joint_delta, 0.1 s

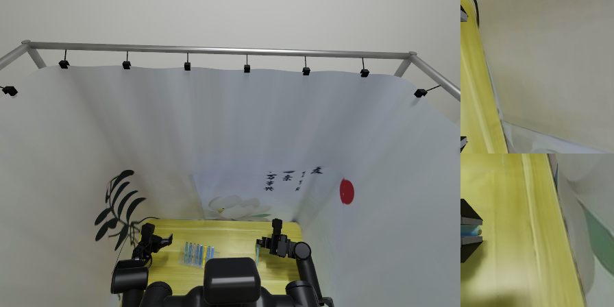R joints 5 -25 -4 -111 -98 72 -50, 359 -187 66, 36 39 -85, -6 -90 -43, 13. L joints 25 19 30 -151 15 68 -30, 363 325 220, 79 -23 -57, -28 -96 0, 107. Camera -53 22 1297, 66 -3 -75, -1 -100 3

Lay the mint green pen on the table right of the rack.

R452502529569420490372487
